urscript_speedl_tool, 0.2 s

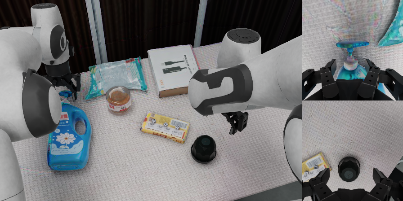R 201 805 560, 1 100 0, 69 -1 -72, 85. L -300 899 730, 2 97 -24, 100 -1 5, 58. Camera 949, 0 78 62, 100 0 0

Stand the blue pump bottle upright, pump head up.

speedl(in_tool([0.000, 0.000, 0.000, 0.00, 0.00, 0.00]), a=5) # right
rq_move(0) # right
speedl(in_tool([0.000, -0.001, 0.025, 0.00, 0.00, 0.00]), a=5) # left
rq_move(81) # left
